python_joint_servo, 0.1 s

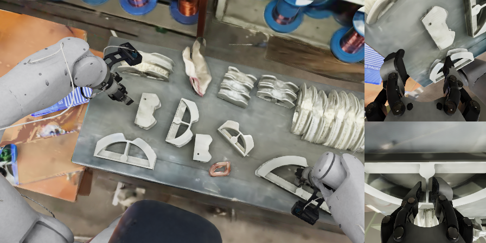R joints 55 -53 -75 -100 -122 -26 -46, 405 -327 151, -1 -1 -100, 12 99 -1, 18. L joints 113 58 -98 -98 -53 -17 -45, 432 281 252, 11 -23 -97, -43 -89 16, 67. Camera 200 -4 1213, 22 9 -97, 37 -93 0
right.servo_j([0.968, -0.917, -1.303, -1.737, -2.133, -0.450, -0.799])
right.gripper.move(0.018)
left.servo_j([1.972, 1.016, -1.719, -1.718, -0.922, -0.295, -0.781])
left.gripper.move(0.067)

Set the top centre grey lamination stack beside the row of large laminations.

right.servo_j([1.004, -0.919, -1.305, -1.742, -2.130, -0.454, -0.829])
right.gripper.move(0.019)
left.gripper.move(0.068)
